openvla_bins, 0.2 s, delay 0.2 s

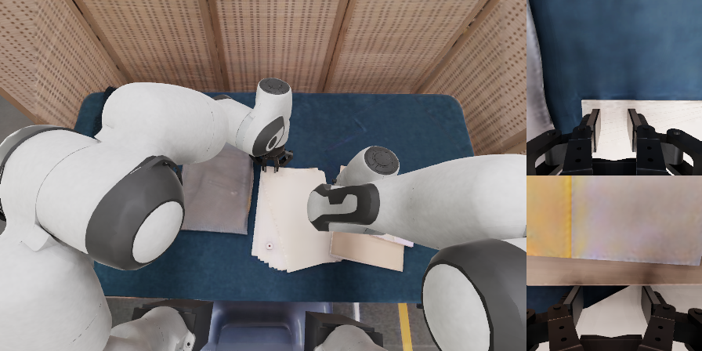R 217 82 865, -5 35 94, -21 91 -35, 52. L 23 -26 903, -1 53 85, 100 7 -3, 25. Camera 858, -1 -36 -93

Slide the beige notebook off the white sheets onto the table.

128 128 128 129 127 128 156 128 128 128 128 128 128 76
